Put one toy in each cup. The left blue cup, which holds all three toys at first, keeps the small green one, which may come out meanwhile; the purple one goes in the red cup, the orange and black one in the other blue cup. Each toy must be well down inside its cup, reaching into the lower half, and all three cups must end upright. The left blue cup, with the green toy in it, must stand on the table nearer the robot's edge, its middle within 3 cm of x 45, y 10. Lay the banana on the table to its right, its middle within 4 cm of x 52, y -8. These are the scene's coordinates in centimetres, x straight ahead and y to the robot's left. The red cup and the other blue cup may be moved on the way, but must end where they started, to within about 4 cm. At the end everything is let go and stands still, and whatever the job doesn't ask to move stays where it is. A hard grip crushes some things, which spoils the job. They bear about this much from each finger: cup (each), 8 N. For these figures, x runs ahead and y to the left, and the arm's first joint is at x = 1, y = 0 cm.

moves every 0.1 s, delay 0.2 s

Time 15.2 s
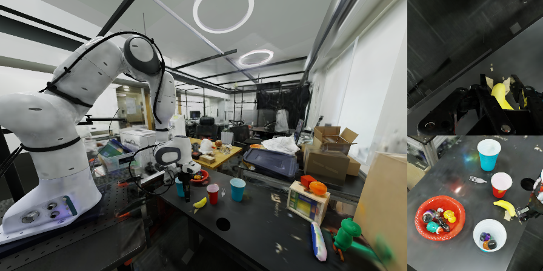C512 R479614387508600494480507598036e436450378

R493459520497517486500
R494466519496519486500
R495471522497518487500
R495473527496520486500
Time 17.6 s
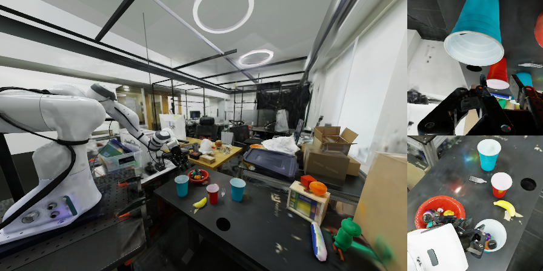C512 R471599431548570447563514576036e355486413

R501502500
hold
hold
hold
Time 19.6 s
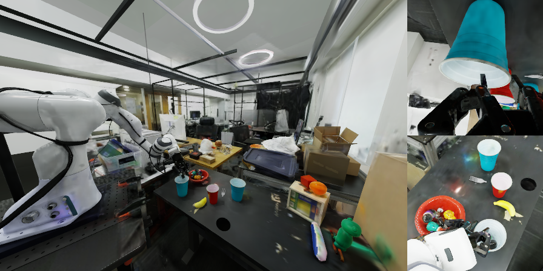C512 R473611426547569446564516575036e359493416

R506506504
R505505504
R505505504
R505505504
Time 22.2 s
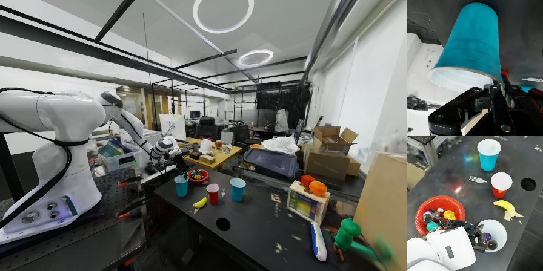C512 R474613427548570447563514576007e361495416

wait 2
R496494496
R493488491
R491478487500498502492
R488471483500496505492
R487475483500487514492
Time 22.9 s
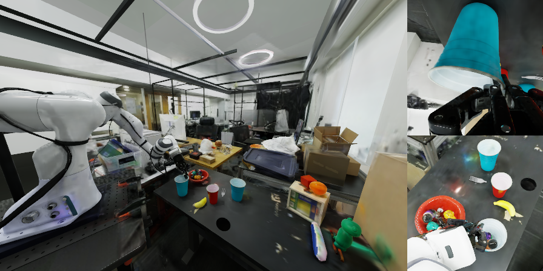C512 R475611426549569446564514576007e360493416

R488482484500479522492
R489491484500473529492
R488499484500471533492
R488503487501470536492
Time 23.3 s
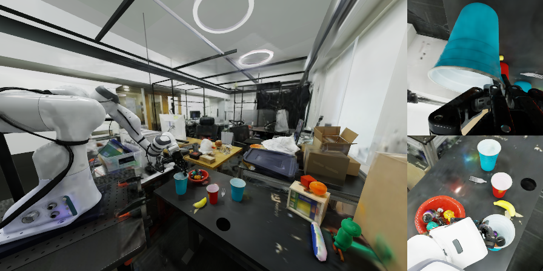C512 R474605421547574452544527586007e363482414

R489504490501469537492
R489502493502468537492
R489500496503468536492
R489498497503468535492
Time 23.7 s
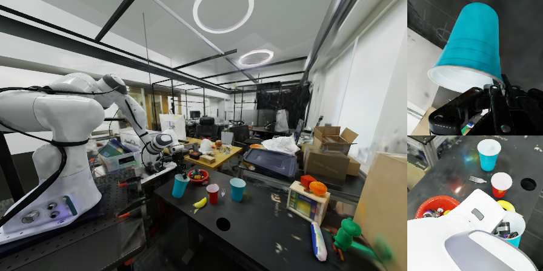C512 R473608416533586460505541591007e379467412

R489497498504468535492
R490499497504467534492
R490500496503467533492
R491504495502468533492
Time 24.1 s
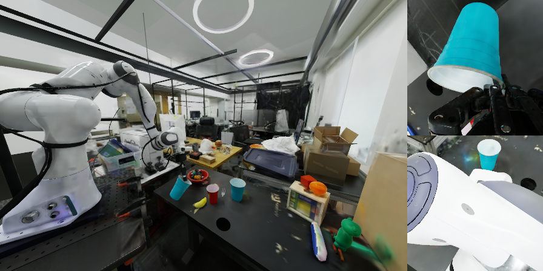C512 R472610414516593466468538587007e398458407

R493507497501468532492
R495512498501468532492
R497516497501467532492
R498520499499471530492
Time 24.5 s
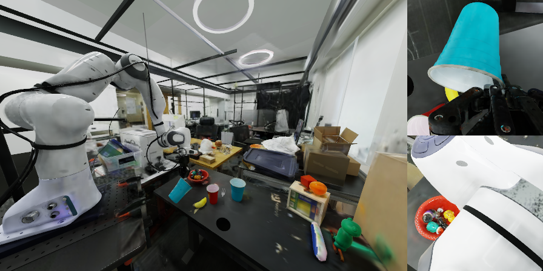C512 R470612410495594466432522570007e415454400

R501525500497475528492
R503532505492482524492
R504538509489488521492
R506539513487493517492
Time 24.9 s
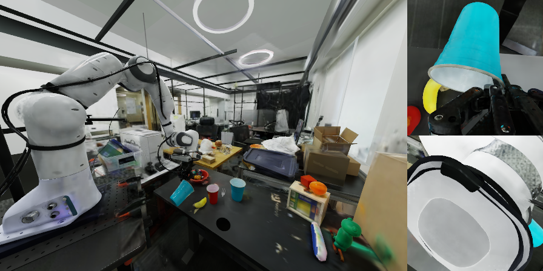C512 R469615407477588458413501550007e425461398

R507538514486496515492
R507531514487497513492
R508525514488498512492
R507519513489499511492
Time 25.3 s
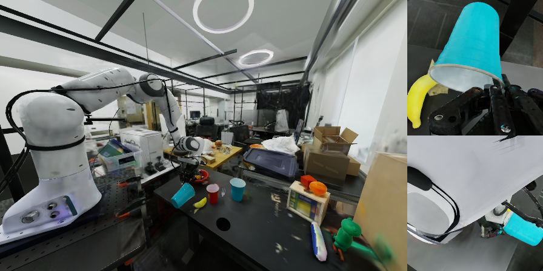C512 R470622408466574442411494545007e431478402

R506515512491500510492
R505514511493500508492
R503513509494500507492
R501512508495500506492
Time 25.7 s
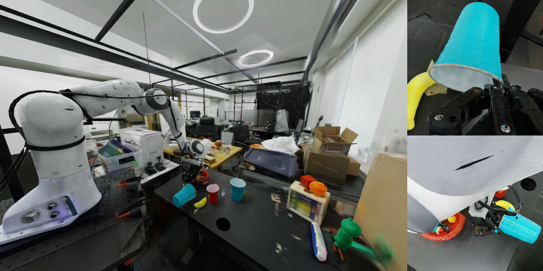C512 R471623409460565435411492546007e434490404

R500512507496501506492
R499512507497501505492
R499511507498501504492
R499511507500501503492
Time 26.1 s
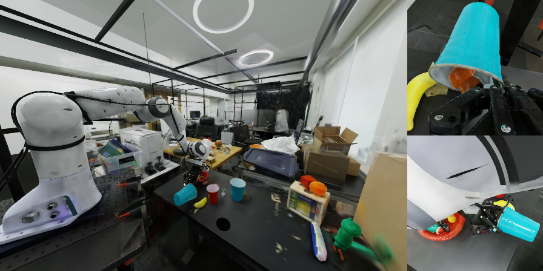C512 R472624409458558430412491546007e435499404

R498510507
R497509507
R497508506
R497507505
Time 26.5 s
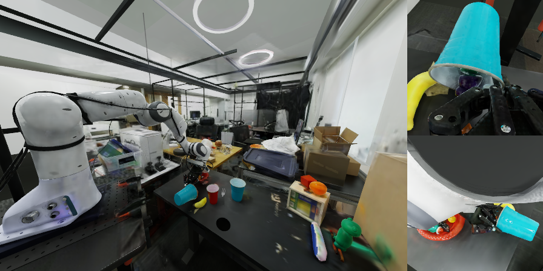C512 R472625410457556430412490547007e436504403

R498505503
R499503501
hold
hold
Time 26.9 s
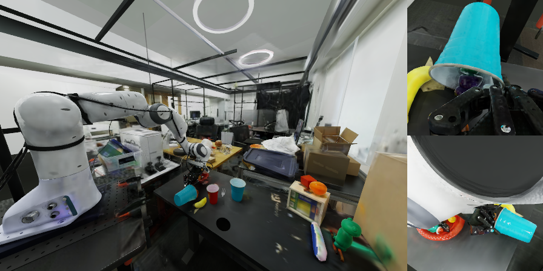C512 R471627411456557431412489547007e437505402

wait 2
R497499497
R495499495
R493499492
R491499489
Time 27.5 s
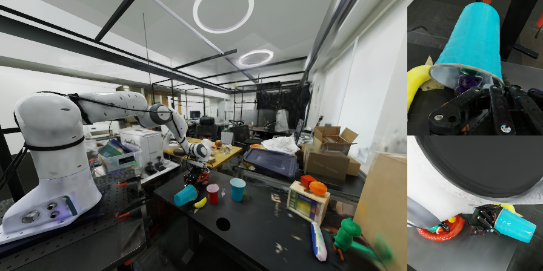C512 R471627411455557431412489547007e437506402

R491499489
R492498490
R493496493
R495495495
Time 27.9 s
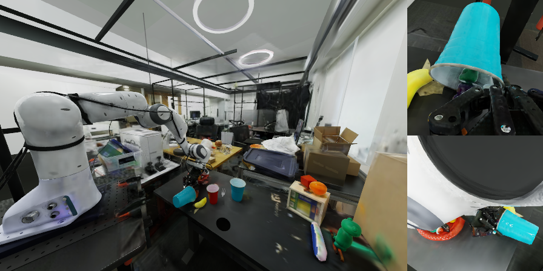C512 R470628409455555430413488548007e437505402

R496494497
R497495498
R497495498
R497496498
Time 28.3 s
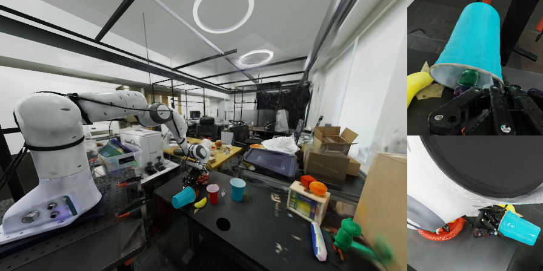C512 R469628408454555430413488548007e437504402

R495496496
R494497493
R494499491
R496502491
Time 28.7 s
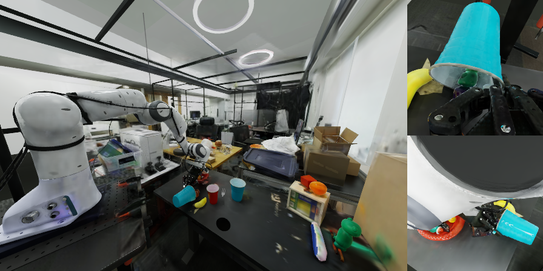C512 R470626410456558431412489547007e436501403

R498502494
R501502497
R502501500
R503500501
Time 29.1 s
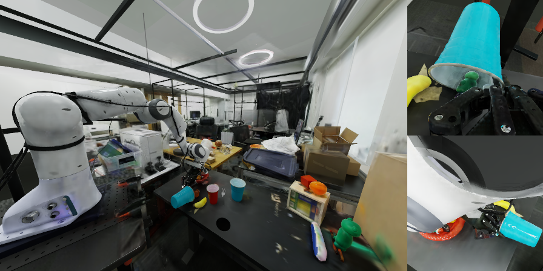C512 R468626407455557431413488547007e436500403

R503500501
R503501501
R502501501
R502501502
R502501502
R501501502
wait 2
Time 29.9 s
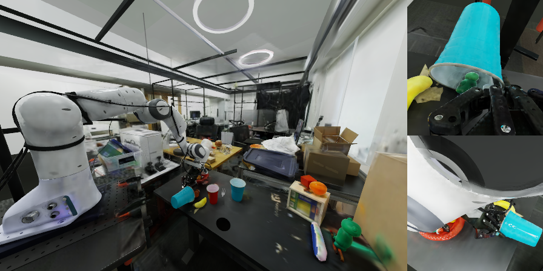C512 R469626407456557431412489547007e436500403

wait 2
R499502499504499497492
R499504498509499493492
R496502494516500489492
R490496490520500486492
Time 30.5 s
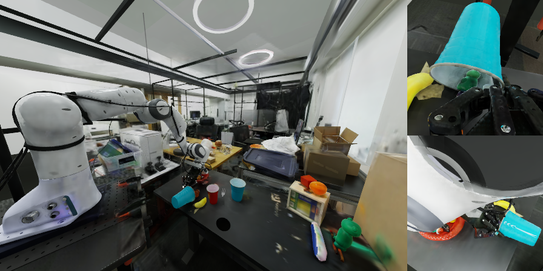C512 R470628408458561433412490546007e435496403

R487488487524500484492
R482480484526501484492
R477467480525501485492
R473454478524501487492
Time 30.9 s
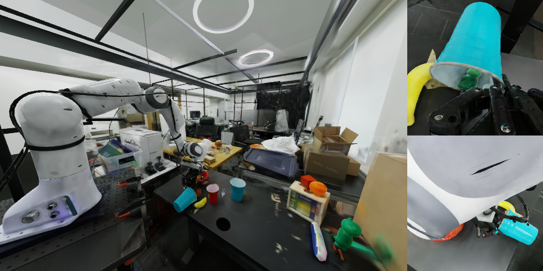C512 R472629408470579446410495543007e433481402

R473451485519506486492
R475453491514511485492
R478457502510520480492
R481463510508527475492
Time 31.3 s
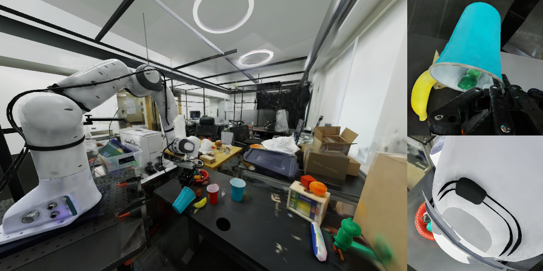C512 R470621405483592464411501545007e428461397

R483468515506532472492
R484471516506534471492
R486475516506535471492
R489478514506536470492
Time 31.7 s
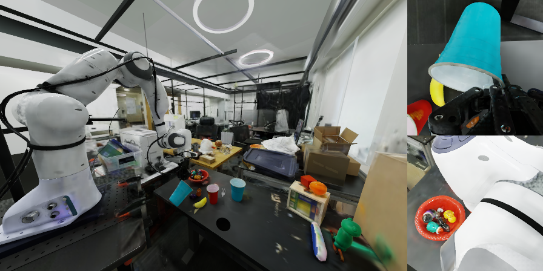C512 R468611412503596472432522570007e413452398

R491481513506536470492
R493485512506536470492
R496490511506535469492
R500494511505535468492
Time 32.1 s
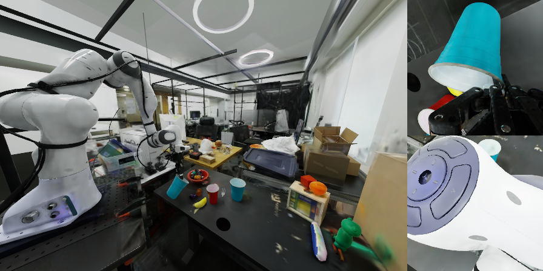C512 R465606418519594473464532588007e395451403

R504496511505534467492
R506497512504534467492
R509499515504535467492
R511500518504535467492
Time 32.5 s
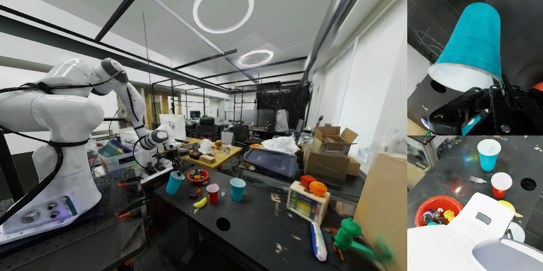C512 R462604422537587468506532595007e373460408

R513503518503532469492
R514506517503528472492
R515515513502520479492
R515522509501514486493
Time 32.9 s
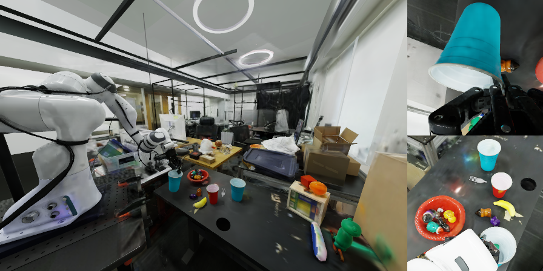C512 R463604429550574456547519586007e356477411

R514523504500509493492
R511522501500506497493
R507520500501505499493
R503519500501504501493
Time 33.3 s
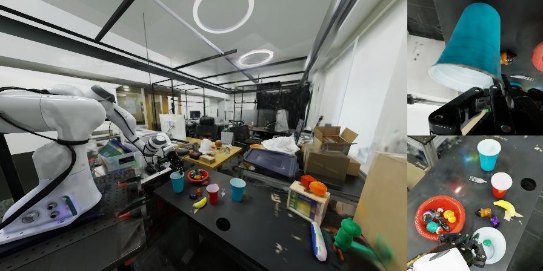C512 R467608431555569453553515583007e353488413

R500515499501504502493
R499511498502504502493
R498508497502504502493
R497507496502504502493
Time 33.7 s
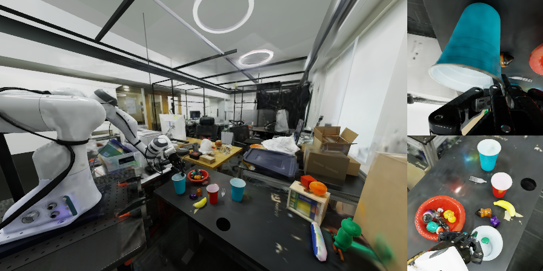C512 R468611432555568452554514583007e355492414

R497507496501504502493
R497506496501504502493
R498505496501503502525
R499503497501502501525
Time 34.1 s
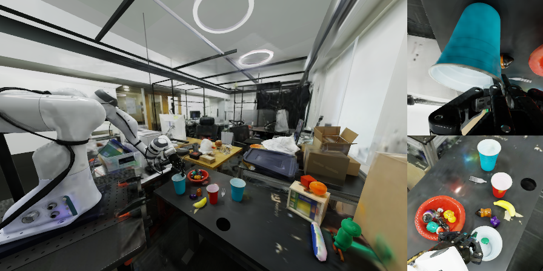C512 R468612432554569452555514582007e355492414

R499501498500501501524
R498500500500501501515
R498500500500500501507
hold
